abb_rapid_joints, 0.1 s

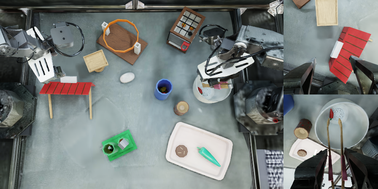R joints -23 -20 33 8 82 48, 57 -256 174, -17 -4 -98, 30 -95 -1, 27. L joints 26 -27 37 0 65 3, 119 238 181, 10 -24 -97, -92 -38 0, 64. Camera -122 -7 845, 21 -2 -98, -1 -100 2
T_ROB_R: MoveAbsJ [-23.2,-20.0,32.8,8.1,82.5,48.3], vmax, fine, tool0;
T_ROB_R: g_MoveTo 27.1;
T_ROB_L: MoveAbsJ [26.5,-27.4,37.1,-0.5,64.8,2.8], vmax, fine, tool0;
T_ROB_L: g_MoveTo 64.5;

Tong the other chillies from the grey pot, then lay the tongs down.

T_ROB_R: MoveAbsJ [-25.9,-16.2,37.2,11.8,77.6,42.5], vmax, fine, tool0;
T_ROB_R: g_MoveTo 25.6;
T_ROB_L: g_MoveTo 65.4;
